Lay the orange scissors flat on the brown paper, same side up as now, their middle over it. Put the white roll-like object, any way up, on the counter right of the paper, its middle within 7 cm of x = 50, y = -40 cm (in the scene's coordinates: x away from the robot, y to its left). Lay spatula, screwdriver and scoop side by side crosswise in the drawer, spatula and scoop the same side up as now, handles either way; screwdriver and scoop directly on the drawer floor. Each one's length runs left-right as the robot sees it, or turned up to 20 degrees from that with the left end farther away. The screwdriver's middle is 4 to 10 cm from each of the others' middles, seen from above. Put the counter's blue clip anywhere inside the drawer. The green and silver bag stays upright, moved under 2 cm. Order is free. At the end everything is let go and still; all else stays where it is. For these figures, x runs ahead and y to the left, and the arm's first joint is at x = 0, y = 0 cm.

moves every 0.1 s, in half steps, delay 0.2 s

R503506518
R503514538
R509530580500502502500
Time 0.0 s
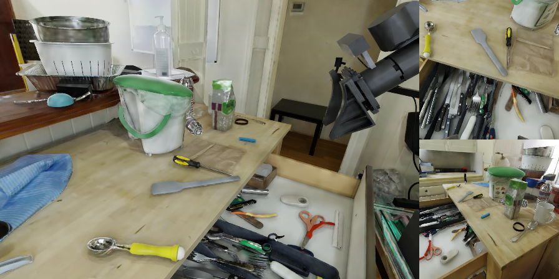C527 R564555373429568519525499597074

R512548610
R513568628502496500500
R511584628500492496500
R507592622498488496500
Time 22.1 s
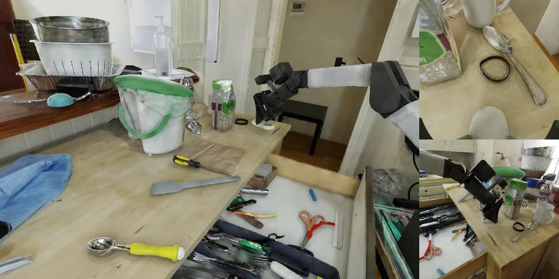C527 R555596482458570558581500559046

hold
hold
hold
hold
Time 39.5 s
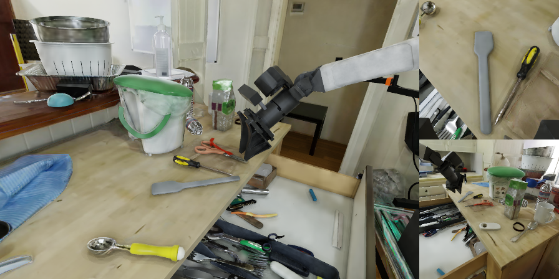C527 R523589399428568482478503597039

R464508493504498502500
R470492501506500506500
R474484505506500506500
R478484505506500506500
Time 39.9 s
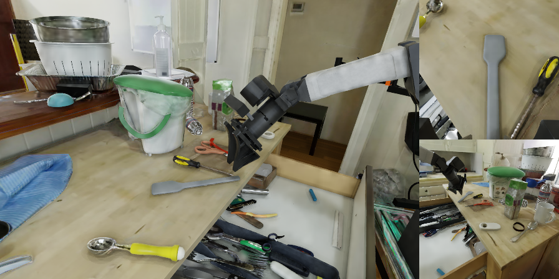C527 R516594395430568478473503596039

R478486505506500506500
R480488505506500504500
R482490503504500504500
R488498500
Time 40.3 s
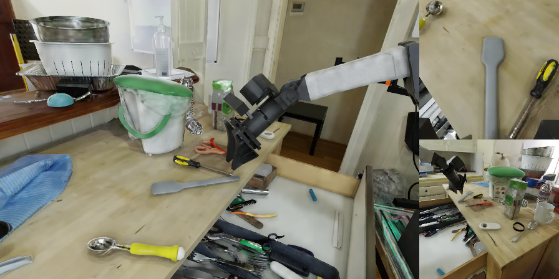C527 R515593395429567479473502596039

R496504496
R498508496
R500504498
hold
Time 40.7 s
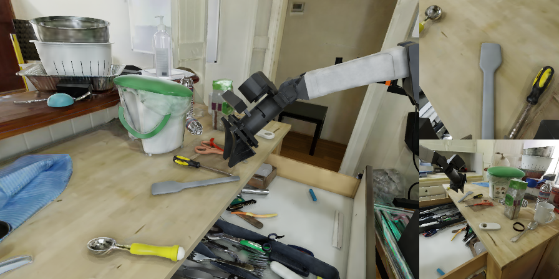C527 R513592395428566479472500596039

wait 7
R488502498
R476506493
R445518484
R425532473
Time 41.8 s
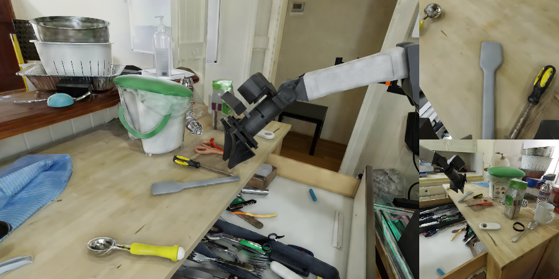C527 R512592395428566480472500596039

R421542465
R431546463496500492500
R461550473496502490500
R483556485494504488500
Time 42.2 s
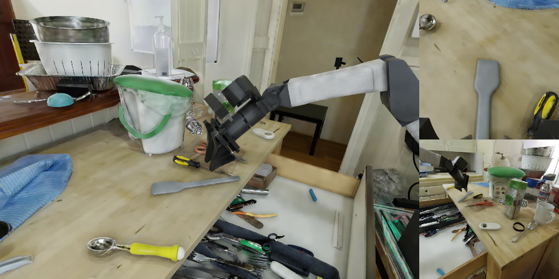C527 R498594393425563480470496595039

R506560492493506484500
R508556496493506486500
R510546498494506488500
R510536496494504492500
